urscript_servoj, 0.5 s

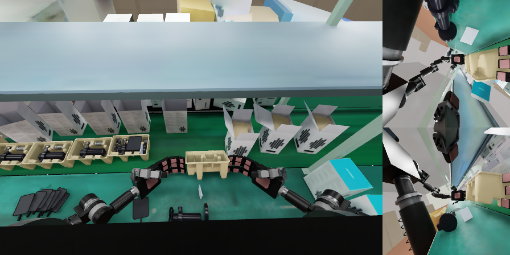R joints 121 -45 -165 -75 53 -18 111, 402 -269 204, 59 54 60, 7 71 -70, 117, tips -39 84 166, 71 205 221, 73 228 192, 64 253 167. L joints 65 70 150 66 -47 6 82, 409 78 200, 53 -54 66, -9 73 67, 117, tips -34 -92 163, 58 -213 207, 57 -234 177, 54 -257 149. Torso joints 34. Base. Camera 114 -1 938, 61 -2 -79, -3 -100 1
servoj([2.1194, -0.7812, -2.8884, -1.3044, 0.9206, -0.3099, 1.9459]) # right
rq_move(0) # right
set_thumb([-0.039, 0.084, 0.166]) # right
set_index([0.071, 0.205, 0.221]) # right
set_middle([0.073, 0.228, 0.192]) # right
set_ring([0.064, 0.253, 0.167]) # right
servoj([1.1342, 1.2153, 2.6245, 1.1450, -0.8278, 0.1036, 1.4270]) # left
rq_move(10) # left
set_thumb([-0.034, -0.092, 0.163]) # left
set_index([0.058, -0.213, 0.207]) # left
set_middle([0.057, -0.234, 0.177]) # left
set_ring([0.054, -0.257, 0.149]) # left
set_torso([0.034])
set_base([0.000, 0.000, 0.0000])

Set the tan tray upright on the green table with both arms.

servoj([2.0351, -0.8218, -2.7937, -1.1739, 0.6773, -0.4464, 2.0785]) # right
set_index([0.071, 0.204, 0.221]) # right
set_middle([0.073, 0.227, 0.192]) # right
set_ring([0.065, 0.253, 0.166]) # right
servoj([1.1361, 1.2806, 2.6728, 1.0150, -0.7686, 0.2618, 1.4240]) # left
set_thumb([-0.034, -0.092, 0.162]) # left
set_middle([0.057, -0.235, 0.178]) # left
